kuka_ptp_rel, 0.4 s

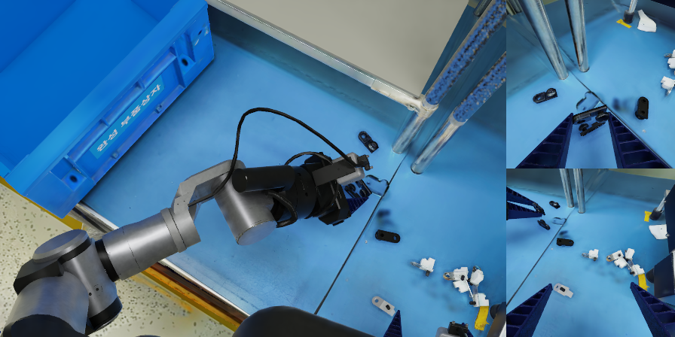R joints 48 -22 13 -141 -7 30 -87, 239 -232 108, 80 10 -59, 14 -99 2, 103. L joints -29 22 -40 -87 41 35 105, 433 -62 66, 47 -67 -57, -81 -58 1, 47. Camera 121 34 1132, 25 9 -96, 32 -95 0

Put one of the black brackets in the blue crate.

L: PTP_REL {A1 8.49, A2 6.97, A3 11.88, A4 -23.38, A5 -8.60, A6 20.18, A7 -16.61}
L: GRIP(2.3)
